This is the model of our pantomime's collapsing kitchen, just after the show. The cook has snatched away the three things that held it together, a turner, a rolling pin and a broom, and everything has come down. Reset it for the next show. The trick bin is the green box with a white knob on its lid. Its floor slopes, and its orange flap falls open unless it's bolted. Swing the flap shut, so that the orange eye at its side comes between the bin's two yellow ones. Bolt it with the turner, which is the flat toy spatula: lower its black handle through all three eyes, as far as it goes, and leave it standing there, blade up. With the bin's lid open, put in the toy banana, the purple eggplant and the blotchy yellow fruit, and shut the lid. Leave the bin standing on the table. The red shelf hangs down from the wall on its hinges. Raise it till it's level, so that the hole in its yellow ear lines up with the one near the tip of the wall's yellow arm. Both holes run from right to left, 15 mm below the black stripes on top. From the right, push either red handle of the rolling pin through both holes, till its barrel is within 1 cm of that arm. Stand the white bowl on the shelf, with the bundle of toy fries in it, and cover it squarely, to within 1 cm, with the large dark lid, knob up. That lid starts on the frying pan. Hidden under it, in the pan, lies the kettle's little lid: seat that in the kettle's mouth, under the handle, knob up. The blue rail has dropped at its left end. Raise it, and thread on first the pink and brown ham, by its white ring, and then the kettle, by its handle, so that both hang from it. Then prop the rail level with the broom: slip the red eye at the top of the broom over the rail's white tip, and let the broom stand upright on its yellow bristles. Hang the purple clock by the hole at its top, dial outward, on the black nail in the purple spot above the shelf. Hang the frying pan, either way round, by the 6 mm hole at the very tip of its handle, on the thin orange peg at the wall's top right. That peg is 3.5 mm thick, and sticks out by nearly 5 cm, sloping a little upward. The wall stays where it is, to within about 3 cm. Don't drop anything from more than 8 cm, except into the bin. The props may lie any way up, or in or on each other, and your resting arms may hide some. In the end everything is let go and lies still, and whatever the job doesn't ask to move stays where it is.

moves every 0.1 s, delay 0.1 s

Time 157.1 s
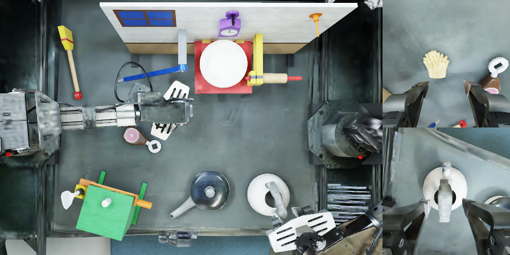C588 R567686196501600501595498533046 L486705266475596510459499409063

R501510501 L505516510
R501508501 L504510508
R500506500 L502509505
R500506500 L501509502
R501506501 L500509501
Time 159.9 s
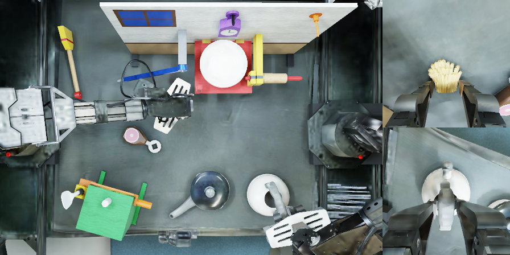C588 R567691196502600501595498532024 L487715270476596510458499409043

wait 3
R499485500 L500480500
R499472500 L500460500
R495463502499503501490 L499447495502506498490
R490462505498506502490 L500444490504513496490
R485468510498511502490 L503455493506519496490
R482473514499514502490 L506466498506522496490
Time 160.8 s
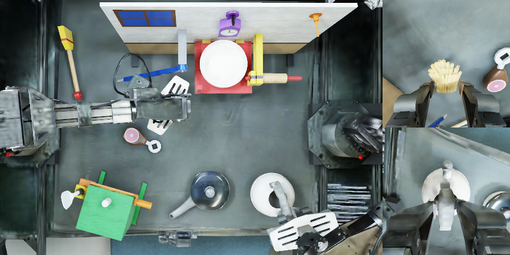C588 R567682199503600503596496528024 L485700269477596515451502413043

R480482517499516501490 L506474506507522496490
R479487518499516502490 L506475509507522496490
R478492519499517502490 L508473508507523496490
R478494519499517502490 L509472506507523497490
R478496520499517502490 L510472506508523498490
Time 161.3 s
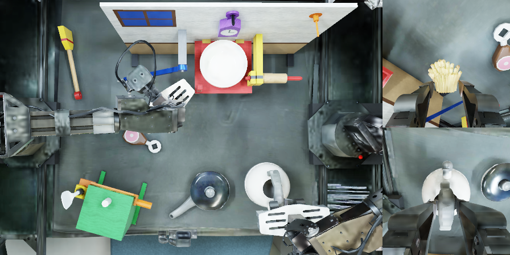C588 R560677207503600503600496505024 L488688272489595530425512435043

R478498520499517501490 L512471507509522498490
R478499520499517501490 L515470507509522499490
R477498520499517502490 L519467506509522499490
R477498520499518502490 L525463507510521499490
R477499520499517502490 L528462506510521499490
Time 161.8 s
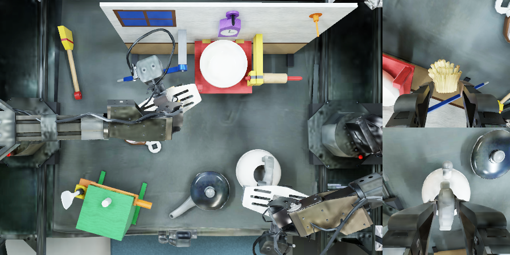C588 R551678217504600502597497477024 L493677276501590543406516469043

R478499520499517502490 L533465507511520501490
R479498520499516502490 L537469508512519502490
R483497514499511502490 L529481506509513501490
R485499512499510502490 L530486510508511501490
R484499511499511502490 L534487515509511503490
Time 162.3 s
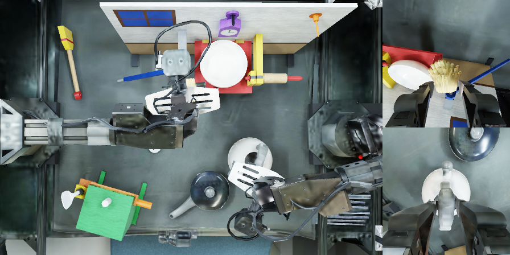C588 R545679225504600501590497457024 L505665279511584554401516495043

R483500513499511502490 L537486519510511503490
R484503513499511502490 L535490525510510503490
R485506512500510502490 L533492532510509502490
R486507510500509502490 L531494537510507502490
R488504508499506502490 L523494530508505501490
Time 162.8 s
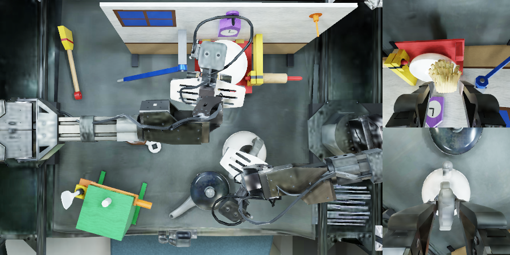C588 R541682230504600501583497444024 L519663288514577562401508513043

R489507507499505502490 L517504521505503500490
R490510507499505502490 L514510515504503500490
R491512506500505502490 L513513513504503500490
R495511505500505501490 L511508511503502499490
R497509503 L507507509
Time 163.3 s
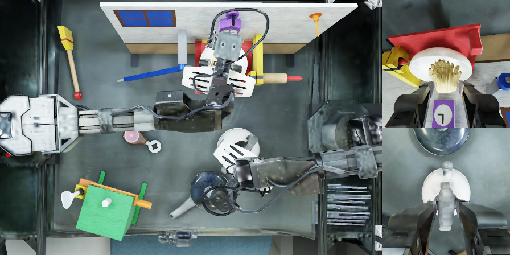C588 R537686232502600500579498439024 L523668294515574565402505518043

R498508502 L504507507
R499508502 L502508506
R499507502 L502509505
R499506502 L502508505
R499506502 L501509505
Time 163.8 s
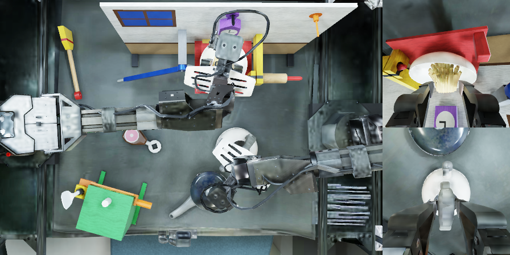C588 R537689232502600500578498438024 L524671294516574565402506518043

R499506502 L501509505
R499504502 L501506505
R499503502 L501503505
R499501502 L501501505
L501501505
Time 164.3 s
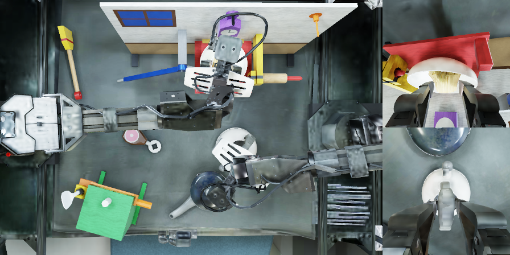C588 R537691232502600500578498438024 L524673294516574565402505518042

L501501505
R499499502 L501501504
L501500502
hold
hold
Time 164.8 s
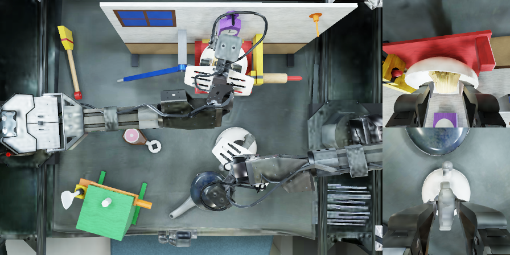C588 R537691233502600500578498438024 L524674296516573566402505518042

hold
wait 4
R500500500500499500518 L501499500500500500514
R500500500500499500518 L501499500500500500510
R500500500500500500515 L500500500500500500508
hold
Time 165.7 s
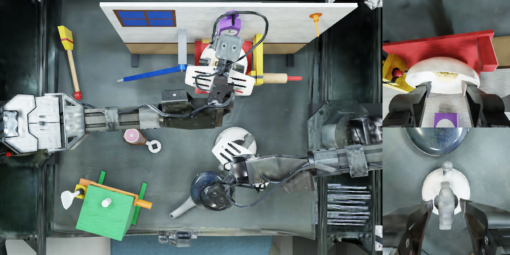C588 R537691233502600500578498437040 L525674296516573566402505518052

hold
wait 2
L497486492
L496473486
L496466483
L493464472500504498500
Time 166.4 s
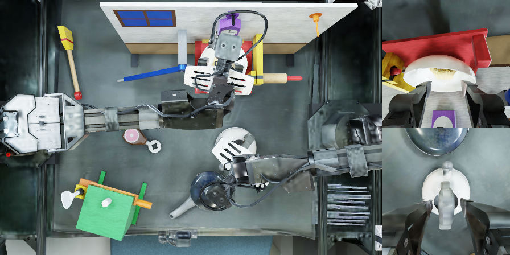C588 R537691233502600500578498437040 L523671295514574566401503516052

L489466464499507498500
L484469460498509499500
L479482459498510501500
L476490460498511501500
L476495460498512501500
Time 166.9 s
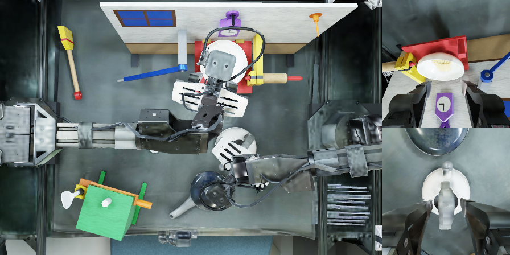C588 R537691233502600500578498437040 L517661280521575563404504527052

L482496470498509500500
L483499469498509501500
L481503466498510501500
L479504460498511501500
L484503467499509501500
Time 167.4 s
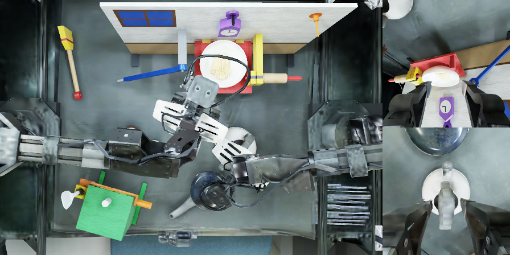C588 R537691233502600500578498437040 L510660268528577558408504539052

R500488500 L486507467499509501500
R500475500 L486511466500509501500
R498464499 L485514460500510501500
R495469499 L489510467500508501500
R498471500499503505500 L490511467500508501500
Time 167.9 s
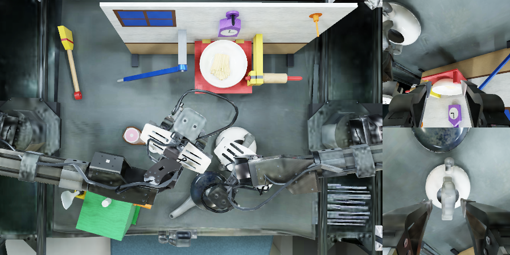C588 R538684233504600501578497437040 L505664252535577553414504552052

R502470501498506507500 L490513466501508501500
R504465502497508508500 L489515461502509501500
R503473502498506506500 L491512468501508501500
R505480502498508507500 L494513468501507501500
R507484502497510508500 L496515468502506500500
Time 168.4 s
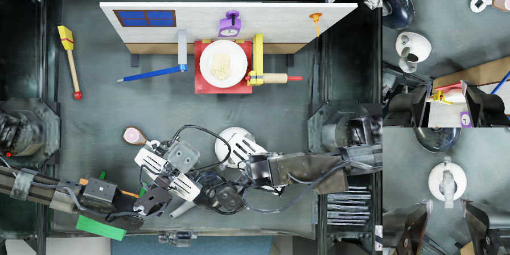C588 R540674234497600498572501431040 L503668240540577550420503559052

R510485503497511509500 L497520463503507500500
R508490502497508506500 L497520468503507502500
R508491502497509506500 L498522469503506502500
R509492503497510507500 L500524468503505501500
R510490504497511508500 L503525463504506500500
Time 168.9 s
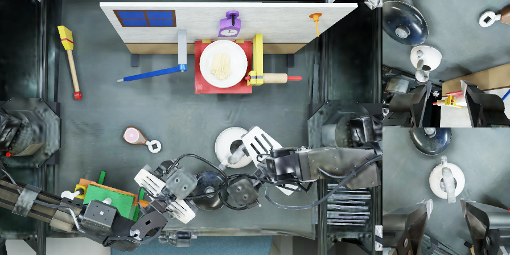C588 R544668235485599496560506420040 L503675226544575549424502565052

R508492503498508506500 L503519468503506500500
R508493503497508506500 L507518469503506500500
R509492504497510507500 L512521469502505499500
R509491504497511508500 L515523468502505499500
R507493503498508506500 L510518473502505500500
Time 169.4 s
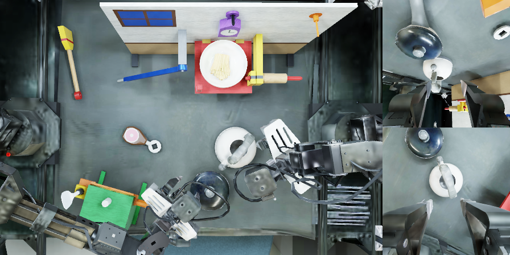C588 R548665237475597494548507413040 L506682214548574548429501570052

R506495503498507505500 L512516478501504500500
R505496503498507505500 L514515483501503500500
R504496503498506505500 L515514487501503500500
R503497502499505504500 L512512489501503501500
R502498502499504503500 L510509491501503501500
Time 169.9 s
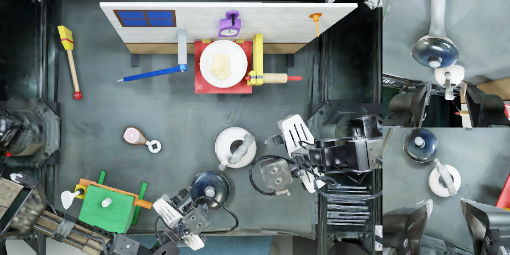C588 R551662238467594494538508408040 L512688207551573546432501573052

R502498501499503502500 L508507493
R501499501499503501500 L507507493
R500499501499503501500 L507506493500502500500
R500500501499503501500 L506507494
R501500501499502502500 L505507495
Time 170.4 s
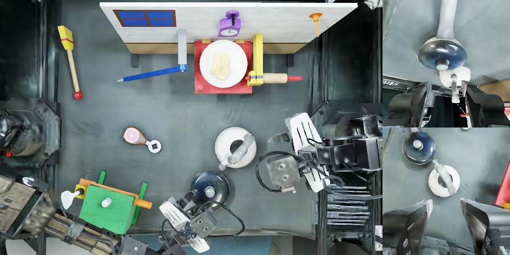C588 R552661238464593495534508406040 L515690204551573545434500575052

L504506496
L503503497
R498501500 L501503498
R498502500 L501502499
R498501500 L500502499
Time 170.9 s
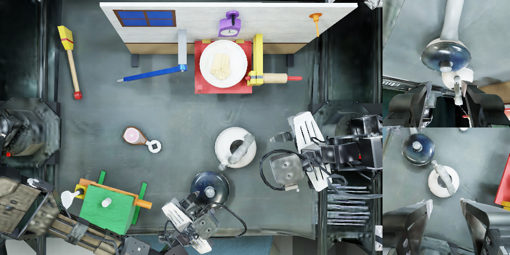C588 R553661239461592494533508406040 L517691203552573545434500575052

L500502499
hold
hold
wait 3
L504509503
L507516505
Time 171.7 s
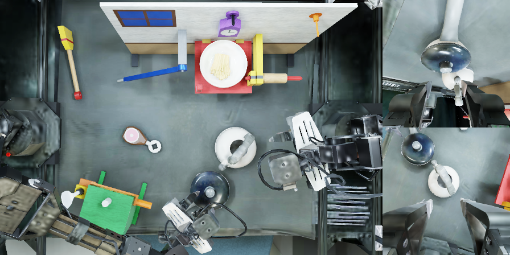C588 R553661239462592495533508406040 L517692203552573545435500576052

L508518506
L506512508
L505510508
L505510508
L505510508
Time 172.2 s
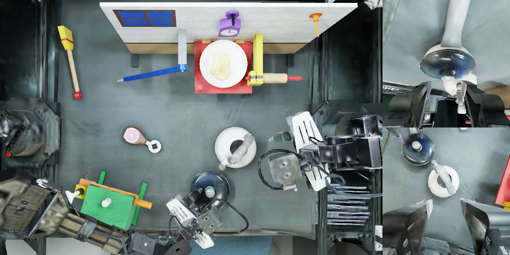C588 R553661239462592495532508406040 L519698204552573544436499576052

L504510508
L504509507
L504508507500499501500
L504508507
L503506506
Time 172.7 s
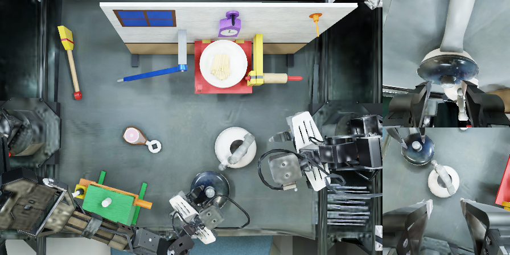C588 R553661239462592495532508406040 L521702206552573545435499576052

L502503505
L501501503
L501500503
L501500503
L501499503
L500500502
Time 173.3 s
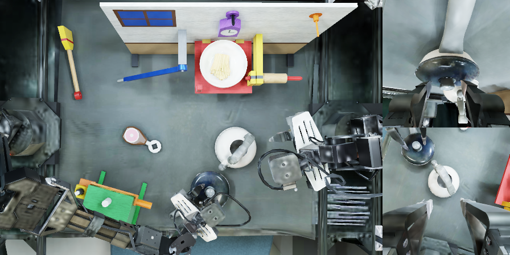C588 R553661239462592495532508406040 L521703207551573545435499576052

hold
hold
hold
L500500500500500500460
L500500499500500500460
L500500499500500500462
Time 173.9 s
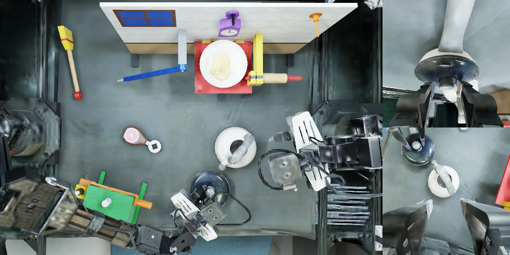C588 R553661239462592494532508406040 L521703207551573545435499576026

L499501500500500500475
L500500500500500500475
L500500500500500500475
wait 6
L500481500
L499463500
L497446510
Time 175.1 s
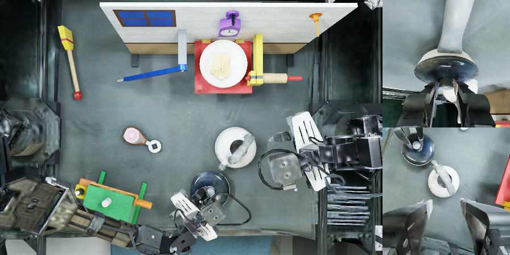C588 R553661239462592494532508406040 L521701207549574546435496576026

L496435519498498498490
L493440537498496498490
L488451551499494499490
L489464552499494499490
L491473547500495499490
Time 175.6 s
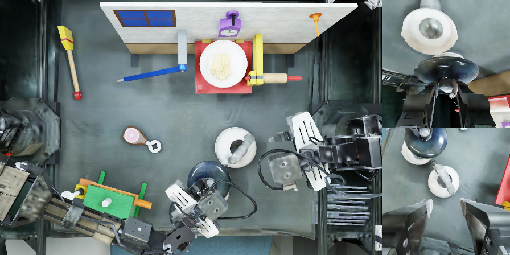C588 R553661239462592494532508406040 L518680221548574547431499572026

L492478542500496499490
L494485527
L494485528500498499490
L493485531500497500490
L493481538500496499490
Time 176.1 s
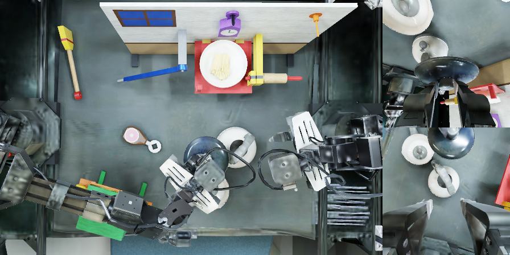C588 R553661239462592494532508406040 L516674234546574549428499569026

L495485530500497499490
L495486530501497500490
L495485531501497500490
L494483537501496500490
L495486530501496499490
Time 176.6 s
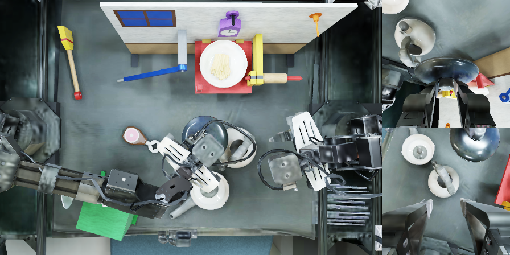C588 R553661239462592494532508406040 L515668249544573553424499564026

L496488531500496499490
L497488533500496500490
L498486539500495500490
L498488530500496499490
L508484527500497497490
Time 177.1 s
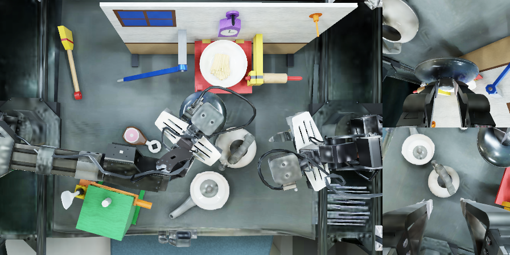C588 R553661239462592494532508406040 L513665265538573556419498558026

L517481526499499497490
L523482530
L517491525
L515496526499499500490
L517496528
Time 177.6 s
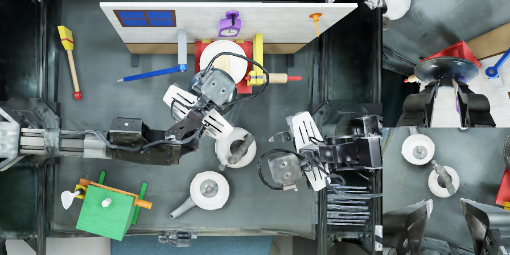C588 R553661239462592494532508406040 L519660274539573556418500557026

L518496531499500501490
L513497527
L509502522499499500490
L508506517499500500490
L508508515499501501490
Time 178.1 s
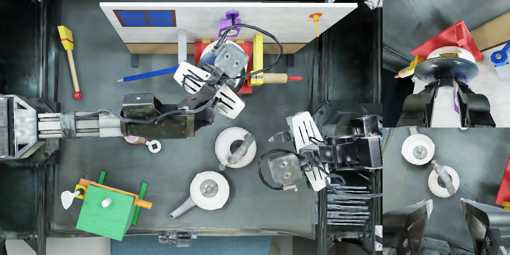C588 R553661239462592494532508406040 L524659285538574555417500556026

L507506515
L506504513499500500490
L505503510
L505502509
L505502508
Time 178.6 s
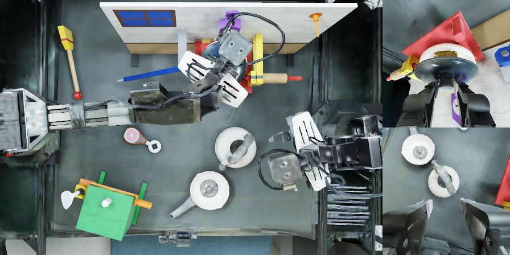C588 R553661239462592494532508406040 L525663291536576554417499556026

L505502508
L505501508499500500490
L504501506
L503499503
L502499501
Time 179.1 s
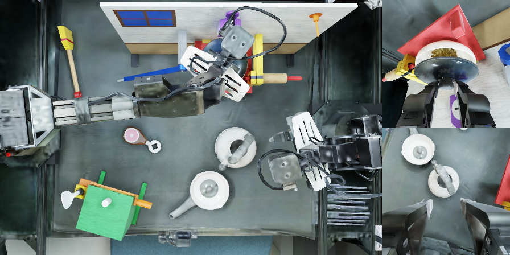C588 R553661239462592494532508406040 L526664294536577554417500556026

L502498501
L502498501
hold
hold
hold
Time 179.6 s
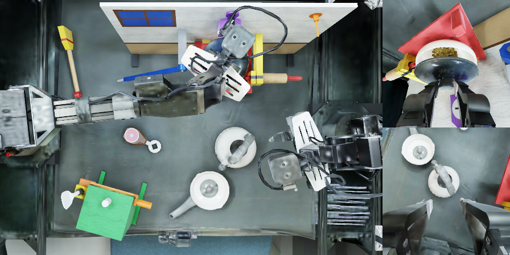C588 R553661239462592494532508406040 L527664294536577553417500556026

hold
L500503500
L500506500
L500509501
L498512501501499501490
L497514501
L497512500
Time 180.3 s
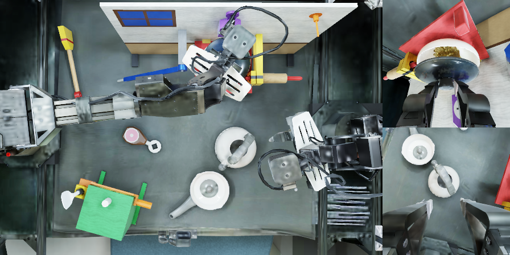C588 R553661239462592494532508406040 L527665294537575554417501556026

L497510500
L497508499
L497507499
L497507499
L497507499
L497506499
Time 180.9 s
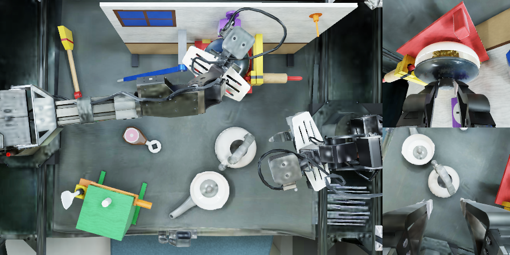C588 R553661239462592494532508406040 L527667294537576554417500556026

L498503499
hold
hold
hold
L500500499500500500517
